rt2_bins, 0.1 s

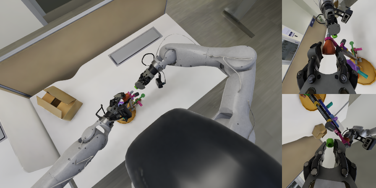R 425 -138 263, -3 88 -48, -73 31 61, 24. L 399 -36 307, 36 -91 -19, -70 -13 -71, 40. Camera 189 17 1007, 24 -18 -95, -61 -79 0

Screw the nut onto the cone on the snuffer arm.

0 124 130 139 143 129 126 245 128 128 128 128 128 128 220
